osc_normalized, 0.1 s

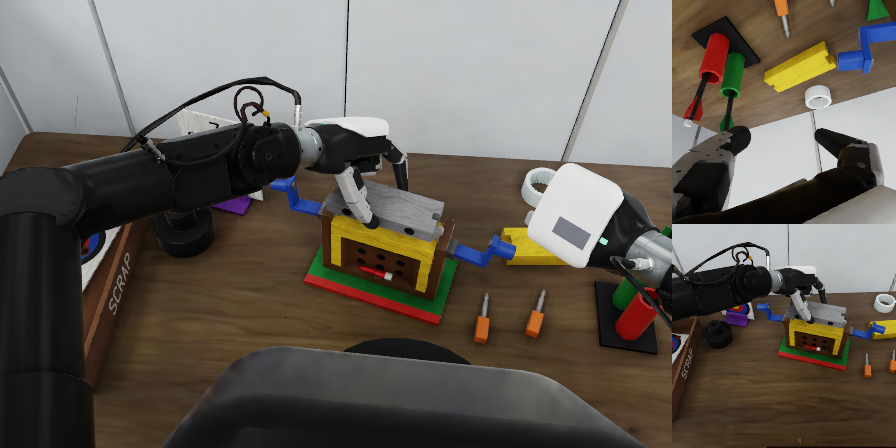R 437 -247 235, 52 -34 -78, 55 84 1, 55, tips -5 102 186, -5 176 181, -14 122 115, -33 124 111, -52 128 109. L 529 -29 179, -35 -51 -79, 83 -56 0, 59, tips 9 101 184, 8 179 179, 17 123 114, 36 124 110, 55 128 108. Camera -3 21 815, 61 2 -79, 4 -100 0

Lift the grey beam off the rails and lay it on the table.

[0.000, 0.000, 0.000, 0.000, 0.000, 0.000, -0.17, 0.000, 0.000, 0.000, 0.000, 0.000, 0.000, 0.000, 0.000, 0.000, 0.000, 0.000, 0.000, 0.000, 0.000, 0.000, -0.033, 0.085, -0.005, 0.000, 0.000, 0.000, 0.29, 0.000, 0.000, 0.000, 0.000, 0.000, 0.000, 0.000, 0.000, 0.000, 0.000, 0.000, 0.000, 0.000, 0.000, 0.000]
